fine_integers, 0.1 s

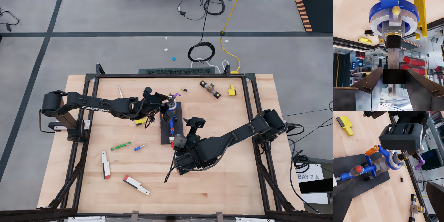R -23 -51 216, 76 38 -53, 65 -35 68, 78. L 126 7 181, 56 -66 -51, 77 63 3, 24. Camera -300 -2 1023, 40 2 -92, 1 -100 -2
-2305,-5125,21555,19690,16437,13829,7844,12596,662,18080,9358,19302,-4968,2400

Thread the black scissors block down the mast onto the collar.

-2304,-5126,21552,19717,16420,13837,7928,12597,667,16997,9325,19339,-5007,0
